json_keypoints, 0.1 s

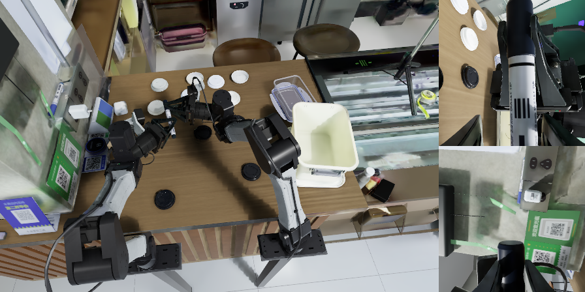R 420 127 242, 17 98 14, 12 12 -99, 18. L 355 122 226, 72 -66 -21, -7 -37 93, 45. Camera -189 -4 902, 55 -3 -83, -9 -100 -3
{"right": {"points": [399.6, 9.6, 226.0, 417.6, 124.6, 261.0, 422.3, 129.0, 223.6]}, "left": {"points": [268.6, 201.4, 250.4, 352.4, 109.8, 255.7, 357.2, 133.5, 195.7]}}

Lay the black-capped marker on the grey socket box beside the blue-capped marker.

{"right": {"points": [399.4, 9.7, 225.8, 418.4, 125.3, 254.3, 421.5, 128.2, 230.2]}, "left": {"points": [276.8, 202.5, 259.6, 364.5, 114.6, 266.6, 368.9, 138.4, 206.0]}}
